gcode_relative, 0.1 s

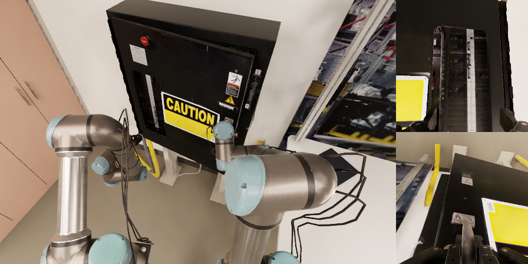R 606 -89 45, 64 -10 -77, 15 99 -1, 20. L 646 418 -38, 96 -22 -18, 22 97 0, 87. Camera -122 9 868, 66 4 -75, 9 -100 3

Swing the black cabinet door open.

T1 G91 G1 X-5.3 Y2.7 Z0.0 A0.0 B0.0 C-0.6 S0.1
T2 G91 G1 X0.0 Y0.0 Z0.0 A0.0 B0.0 C0.0 S87.3
